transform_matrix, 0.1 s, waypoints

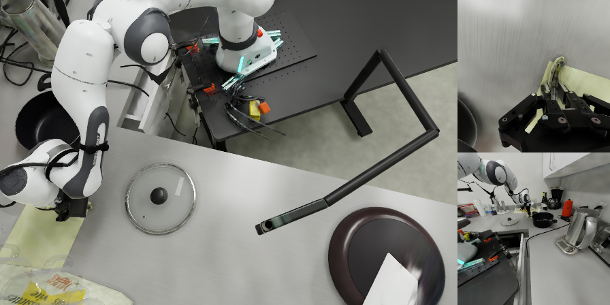R 296 -710 14, -3 -7 -100, 92 -38 0, 21. Camera 639 -290 1005, -30 13 -95, 38 92 0
matrix: 0.380 0.924 -0.031 0.296 0.922 -0.382 -0.066 -0.710 -0.073 -0.004 -0.997 0.014; gripper: 0.021

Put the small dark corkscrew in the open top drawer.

matrix: 0.382 0.924 -0.027 0.297 0.922 -0.383 -0.061 -0.701 -0.067 -0.002 -0.998 0.049; gripper: 0.000
